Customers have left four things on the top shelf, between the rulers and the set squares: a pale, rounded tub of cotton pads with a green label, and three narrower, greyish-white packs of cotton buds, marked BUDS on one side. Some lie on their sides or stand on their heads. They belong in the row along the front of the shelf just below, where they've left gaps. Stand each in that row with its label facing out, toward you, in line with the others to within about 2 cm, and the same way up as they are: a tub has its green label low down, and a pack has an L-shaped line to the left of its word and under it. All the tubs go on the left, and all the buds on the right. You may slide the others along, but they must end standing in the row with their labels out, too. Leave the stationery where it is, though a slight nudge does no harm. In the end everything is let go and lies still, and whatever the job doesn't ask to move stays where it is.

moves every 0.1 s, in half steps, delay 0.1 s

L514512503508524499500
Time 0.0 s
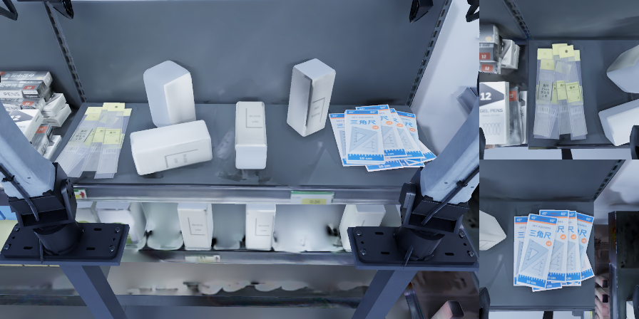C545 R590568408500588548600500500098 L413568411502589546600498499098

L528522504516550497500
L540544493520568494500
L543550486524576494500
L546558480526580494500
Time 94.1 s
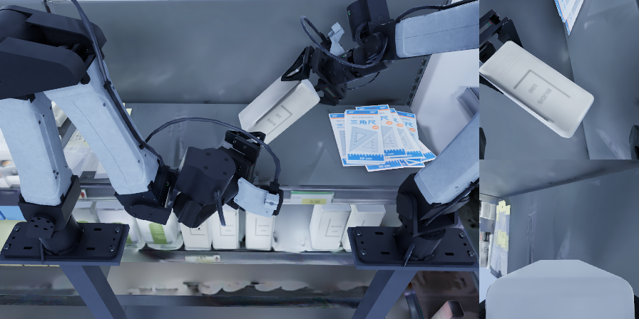C545 R529610414427556539563578505071 L510614376554517583491599486098

R479430490495522577490 L510390545498482450500
R483426489494520575490 L509402539498486456500
R489428487494518571490 L519426535499490464500
R495428484496518569490 L527448532500494474500
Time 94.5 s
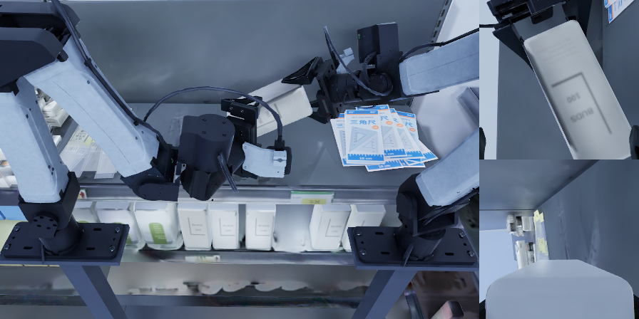C545 R527610409418538544535593486071 L510603383548510587506599486098

R497430492502512550490 L524464520500498478500
R496428502511506533490 L521474508500502482500
R495426514518502521490 L516478499501504484500
R497438512519500514490 L516474497501504484500
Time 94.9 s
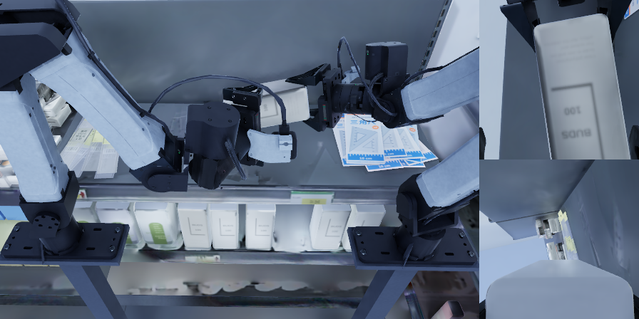C545 R527608407416526547518596478071 L511602386545509589508599487098

R499448508519500510490 L516474497500504482500
R499454506517498509490 L516474497500504482500
R501462506514498505490 L514476497501502484500
R501474506510500503490 L512480497499502486500
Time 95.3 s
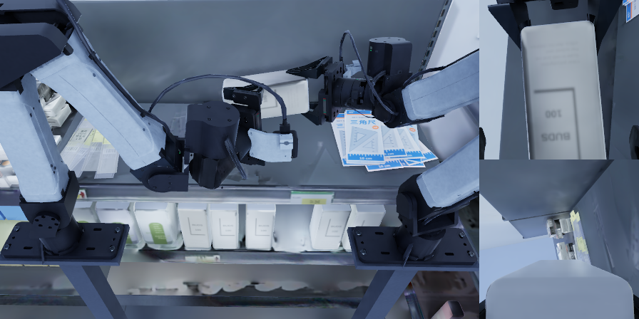C545 R527603408415521548514598483071 L512600386546507588511598487098

R501484506506500501490 L506486497499502490500
R498490504 L504494498
R500492504
R500496504
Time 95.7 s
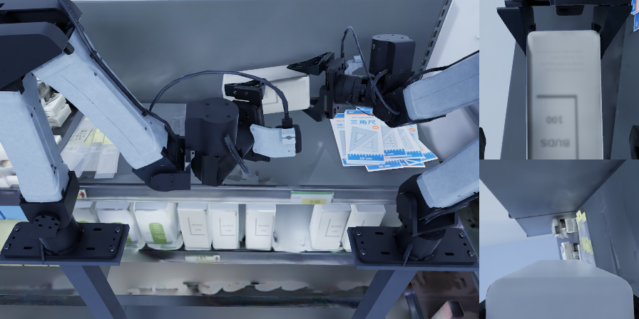C545 R527602408415519548513598485071 L513598386547505588515598487098

hold
hold
hold
hold
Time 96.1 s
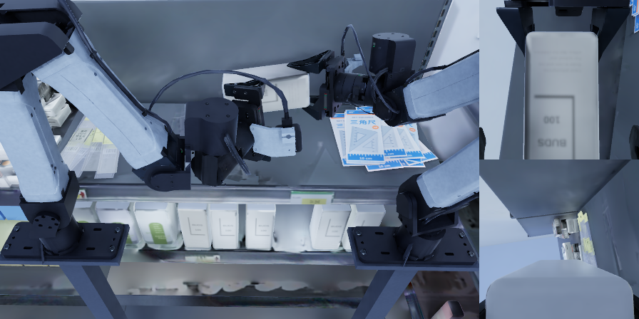C545 R527601408415518549513598486071 L513598386547505588516598486098

L513504517502504502500
L529504534502508502500
L534506551502506504500
L535504557502504504500
L530502550
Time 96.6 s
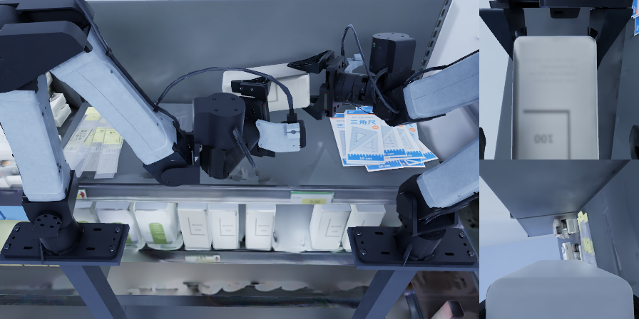C545 R527601408415518549513598486071 L517600393548505587515598486098

L526504544503502506500
L519502535
L517502529
L510500521502500504500
